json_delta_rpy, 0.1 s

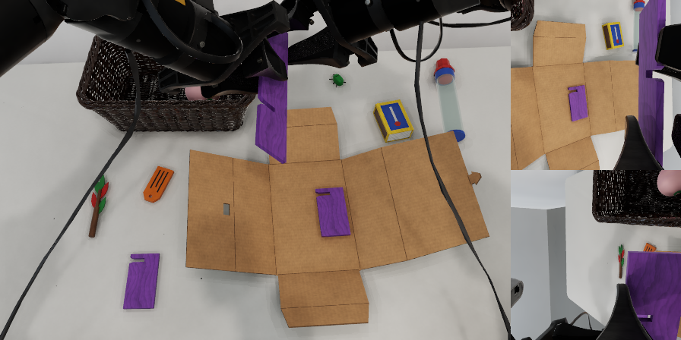R 375 -8 280, 21 78 -58, 0 -60 -80, 43. L 319 14 288, 29 -58 -76, -5 -81 59, 27. Camera 6 11 625, 50 4 -86, -1 -100 -5

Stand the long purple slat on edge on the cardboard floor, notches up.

{"right": {"grip": 0.38}, "left": {"position": {"x": 0.0, "y": -0.8, "z": -0.2}, "rotation": {"roll": 0.0, "pitch": 0.0, "yaw": -0.1}, "grip": 0.23}}
